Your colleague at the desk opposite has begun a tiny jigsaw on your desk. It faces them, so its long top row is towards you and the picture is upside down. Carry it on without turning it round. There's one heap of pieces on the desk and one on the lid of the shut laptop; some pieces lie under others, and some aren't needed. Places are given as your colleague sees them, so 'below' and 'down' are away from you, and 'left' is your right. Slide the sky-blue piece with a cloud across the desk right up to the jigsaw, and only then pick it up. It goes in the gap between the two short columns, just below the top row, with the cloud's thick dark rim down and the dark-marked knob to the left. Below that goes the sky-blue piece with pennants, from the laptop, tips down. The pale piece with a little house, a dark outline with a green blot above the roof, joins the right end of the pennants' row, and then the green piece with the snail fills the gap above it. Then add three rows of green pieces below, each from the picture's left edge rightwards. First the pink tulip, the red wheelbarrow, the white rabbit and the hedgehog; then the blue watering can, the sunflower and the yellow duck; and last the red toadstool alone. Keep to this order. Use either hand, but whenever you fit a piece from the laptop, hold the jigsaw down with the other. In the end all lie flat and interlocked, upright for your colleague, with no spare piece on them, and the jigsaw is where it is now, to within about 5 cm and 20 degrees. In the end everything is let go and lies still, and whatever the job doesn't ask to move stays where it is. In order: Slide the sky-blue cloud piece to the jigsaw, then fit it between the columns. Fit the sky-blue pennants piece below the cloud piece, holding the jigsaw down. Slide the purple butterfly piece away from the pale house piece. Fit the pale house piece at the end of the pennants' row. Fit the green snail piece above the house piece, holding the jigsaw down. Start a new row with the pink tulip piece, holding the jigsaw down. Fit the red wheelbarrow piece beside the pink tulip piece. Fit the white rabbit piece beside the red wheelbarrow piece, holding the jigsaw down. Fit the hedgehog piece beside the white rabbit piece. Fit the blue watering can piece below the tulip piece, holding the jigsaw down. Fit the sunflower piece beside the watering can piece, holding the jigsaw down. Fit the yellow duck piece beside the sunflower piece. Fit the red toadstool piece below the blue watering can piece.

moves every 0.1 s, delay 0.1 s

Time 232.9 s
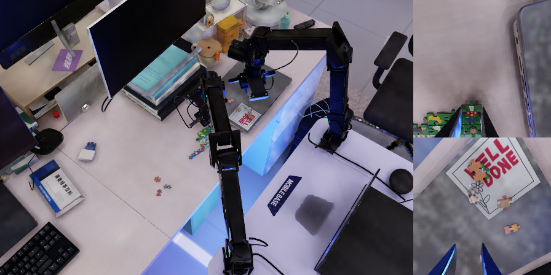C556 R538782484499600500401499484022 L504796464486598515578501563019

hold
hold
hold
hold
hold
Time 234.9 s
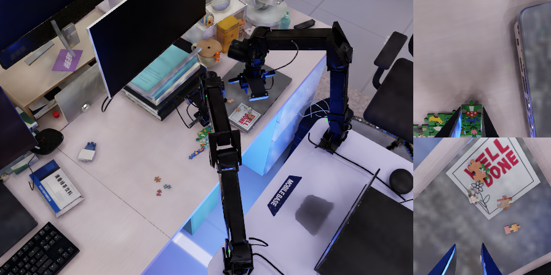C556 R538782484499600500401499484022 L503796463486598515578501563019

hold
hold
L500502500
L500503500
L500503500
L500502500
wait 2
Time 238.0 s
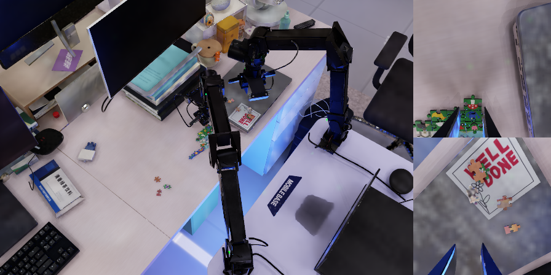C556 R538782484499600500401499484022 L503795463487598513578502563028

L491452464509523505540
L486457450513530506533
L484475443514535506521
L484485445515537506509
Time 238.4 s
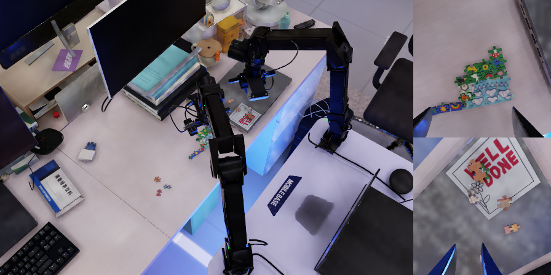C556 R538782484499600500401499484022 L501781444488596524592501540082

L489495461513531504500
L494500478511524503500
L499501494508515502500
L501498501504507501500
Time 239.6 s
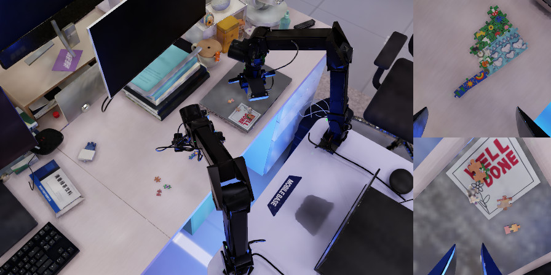C556 R538782484499600500401499484022 L495781428497591541600501504086

hold
hold
hold
hold
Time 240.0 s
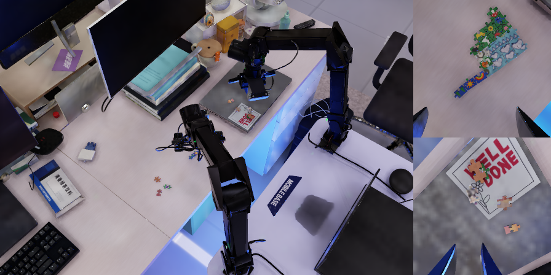C556 R538782484499600500401499484022 L495780428497591541600501504086

hold
hold
hold
hold
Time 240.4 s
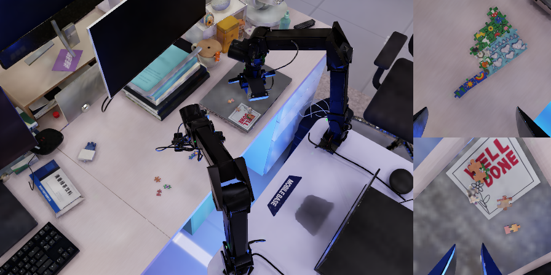C556 R538782484499600500401499484022 L495780428497591541600501504086

hold
hold
hold
hold
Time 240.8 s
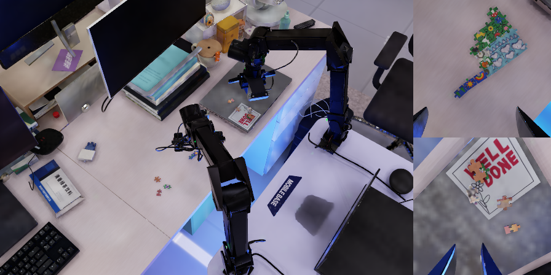C556 R538782484499600500401499484022 L495780428497591541600501504086

hold
hold
hold
hold
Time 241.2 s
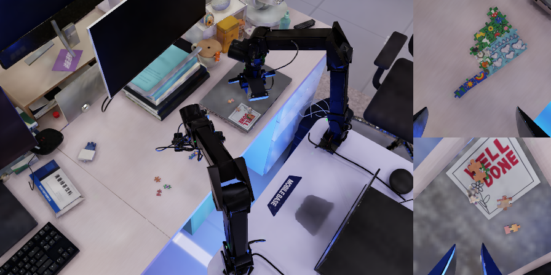C556 R538782484499600500401499484022 L495780428497591541600502504086

done
